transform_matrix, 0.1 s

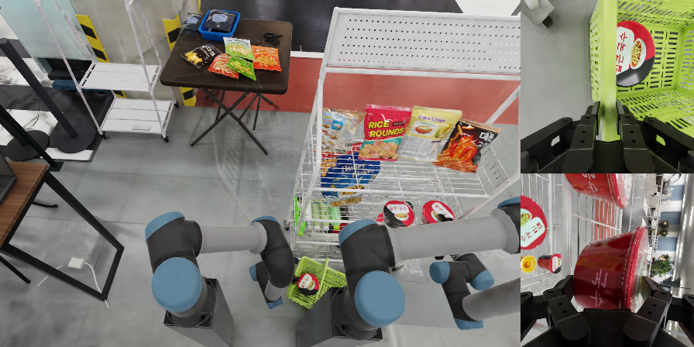R 410 -708 709, 93 10 -35, 35 5 94, 72. L 256 -135 188, -15 -35 -93, -36 -85 38, 17. Camera -165 48 1849, 56 2 -83, 6 -100 2
right matrix: -0.115 0.348 0.930 0.410 0.993 0.048 0.105 -0.708 -0.008 0.936 -0.352 0.709; gripper: 0.072
left matrix: 0.922 -0.358 -0.145 0.256 -0.386 -0.855 -0.346 -0.135 0.000 0.375 -0.927 0.188; gripper: 0.017

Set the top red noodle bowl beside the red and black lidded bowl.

right matrix: -0.117 0.350 0.929 0.411 0.993 0.042 0.110 -0.704 0.000 0.936 -0.353 0.706; gripper: 0.032
left gripper: 0.000
